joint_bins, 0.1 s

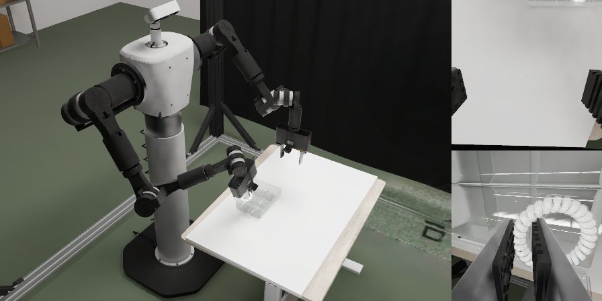R joints -56 89 54 -87 38 97 44, 461 -25 81, 1 38 -93, 0 -93 -38, 11. L joints -135 -91 144 -88 -37 114 28, 548 180 170, 0 1 -100, -100 -1 0, 80. Camera 1209 -1303 1300, -46 68 -56, 83 56 0

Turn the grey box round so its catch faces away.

127 128 128 129 127 126 127 15 128 128 128 128 128 128 128 253
